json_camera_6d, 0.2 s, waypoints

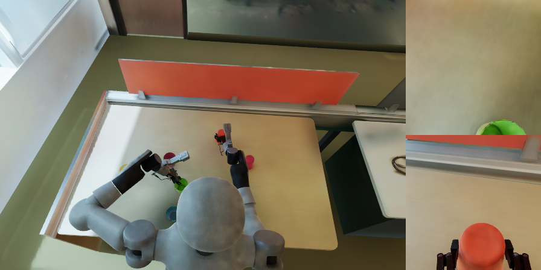R 124 -1 1480, -15 -48 87, 99 -11 11, 61. L -135 245 1284, 44 44 78, 36 71 -60, 2. Camera 1344, 3 -54 -84
{"right": {"position": [0.124, -0.001, 1.480], "rotation": [-0.042, -0.872, -0.488, 0.988, -0.110, 0.112], "gripper": 0.061}, "left": {"position": [-0.135, 0.245, 1.284], "rotation": [0.822, -0.547, -0.159, 0.358, 0.713, -0.603], "gripper": 0.002}}

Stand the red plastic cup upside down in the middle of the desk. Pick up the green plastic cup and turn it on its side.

{"right": {"position": [0.117, -0.014, 1.496], "rotation": [-0.043, -0.869, -0.493, 0.990, -0.103, 0.093], "gripper": 0.046}, "left": {"position": [-0.134, 0.246, 1.284], "rotation": [0.819, -0.552, -0.158, 0.362, 0.710, -0.604], "gripper": 0.000}}
